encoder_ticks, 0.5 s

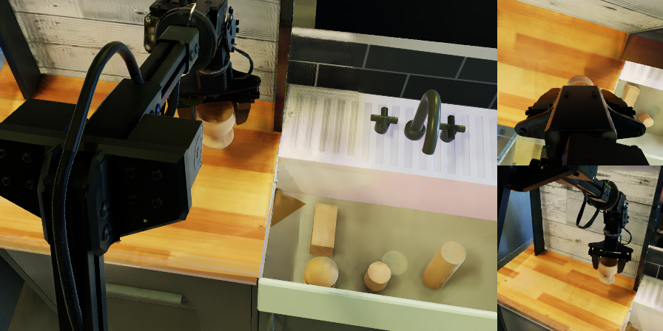R joints 2 29 0 3 58 -17, 387 13 193, 4 1 -100, 30 -96 0, 48. Camera 3 -103 764, 49 10 -87, 20 -98 0
2066,2383,2044,2079,2704,1857,48

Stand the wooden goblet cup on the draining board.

1954,2371,2060,2083,2707,1822,36
